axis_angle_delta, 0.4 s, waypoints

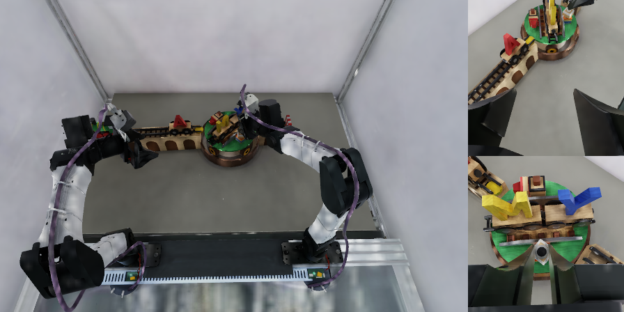R 425 -78 159, 68 56 -47, 64 -77 1, 18. L 282 230 253, 57 -74 -36, -79 -61 2, 84. Camera -184 -23 902, 54 -2 -84, -2 -100 2

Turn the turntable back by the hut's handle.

right position: -1.1 2.0 -0.2; rotation: 0.04 0.04 -1.00 9.8; gripper: 0.5
left position: 0.0 0.0 0.0; rotation: -0.57 -0.49 -0.66 0.2; gripper: 8.4
